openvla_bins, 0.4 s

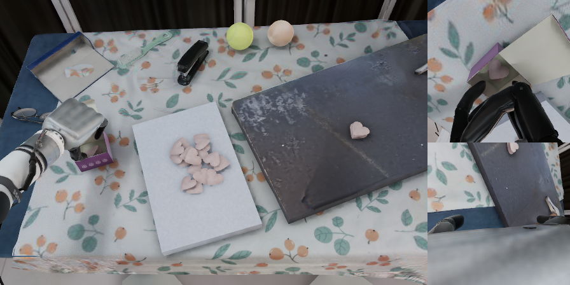R 488 40 631, -36 -6 93, 8 -100 -4, 97, tips -17 71 142, -22 155 140, -27 82 85, -45 82 84, -55 84 62. L -260 6 831, 25 56 79, 45 -79 42, 40, tips 30 91 120, 48 125 134, 39 81 78, 58 80 75, 65 81 53. Camera 740, -7 -50 -86

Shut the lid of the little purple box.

128 128 128 128 128 128 253 128 128 128 128 128 128 128 128 128 128 128 128 128 128 128 125 117 110 124 121 123 142 128 127 129 128 130 128 128 128 128 128 128 128 128 128 128
